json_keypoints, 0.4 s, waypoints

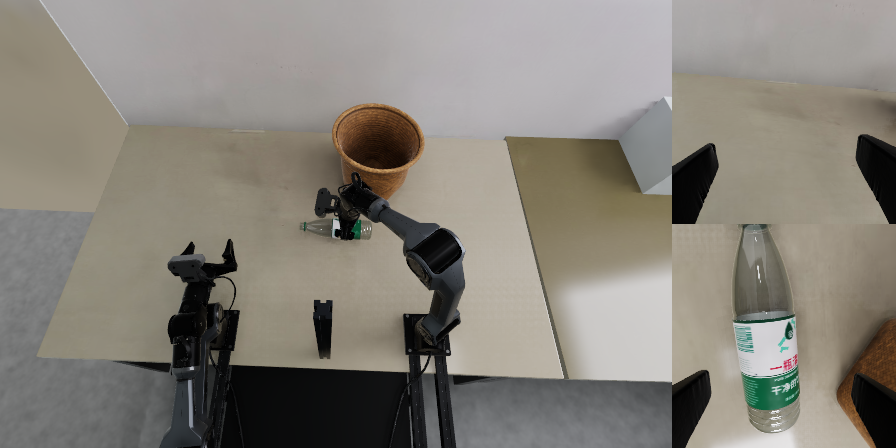R 316 -61 116, 25 7 -97, 96 -14 23, 100. L 175 297 192, 98 3 -20, 6 -99 15, 100. Camera -197 -28 1050, 47 0 -89, 3 -100 2
{"right": {"points": [286.6, -69.0, 232.2, 258.5, -52.7, 102.1, 373.7, -69.6, 130.3]}, "left": {"points": [57.8, 293.0, 215.6, 179.1, 237.7, 200.7, 171.6, 355.9, 182.4]}}

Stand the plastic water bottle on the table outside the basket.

{"right": {"points": [292.6, -51.9, 215.5, 259.2, -45.7, 85.7, 376.2, -52.5, 110.6]}}
